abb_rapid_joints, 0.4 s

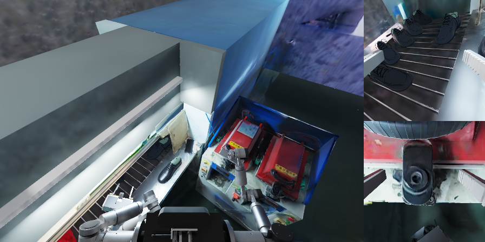R joints 150 -83 -102 -84 -4 122 37, 523 -366 212, 37 -28 -89, -60 -80 0, 86. L joints -125 -128 -38 -124 127 -110 -47, 331 401 174, 94 -1 -35, -12 -95 -29, 92. Camera -52 8 1267, 68 0 -73, 0 -100 0
T_ROB_R: MoveAbsJ [150.0,-83.2,-101.8,-84.1,-4.1,121.7,37.0], vmax, fine, tool0;
T_ROB_R: g_MoveTo 86.5;
T_ROB_L: MoveAbsJ [-125.4,-128.0,-38.2,-124.4,127.1,-109.6,-46.5], vmax, fine, tool0;
T_ROB_L: g_MoveTo 92.0;

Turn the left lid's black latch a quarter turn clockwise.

T_ROB_R: MoveAbsJ [149.6,-83.1,-101.3,-79.8,-3.6,118.0,37.1], vmax, fine, tool0;
T_ROB_R: g_MoveTo 79.7;
